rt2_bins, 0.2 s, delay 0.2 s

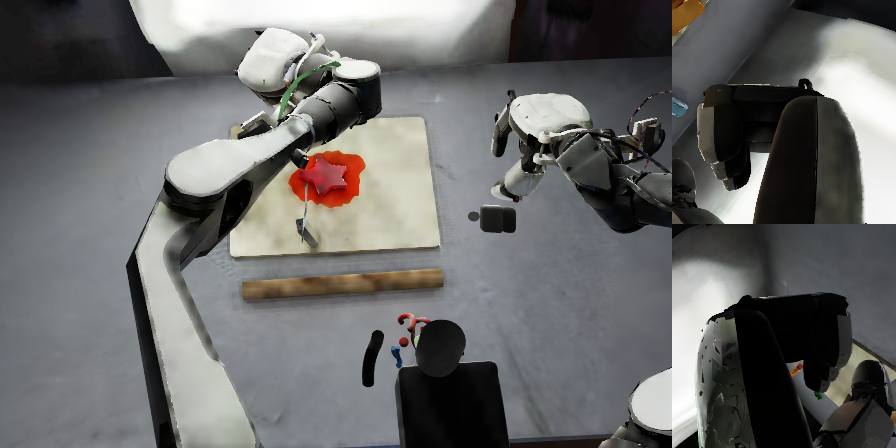R 434 -172 90, 9 74 -67, -99 14 1, 44, tips 43 107 70, 44 38 76, 27 74 5, 42 71 -8, 54 69 -23. L 621 91 70, 33 -26 -91, 46 88 -8, 42, tips 2 -103 81, 1 -35 82, 20 -69 19, 39 -66 14, 58 -65 9. Camera -102 93 1013, 45 -3 -89, -7 -100 0

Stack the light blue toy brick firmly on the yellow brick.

0 128 128 128 128 128 128 123 128 128 128 128 128 128 128 128 128 128 128 128 128 128 128 128 130 123 129 129 133 129 128 128 128 128 128 128 128 128 128 128 128 128 128 128 128
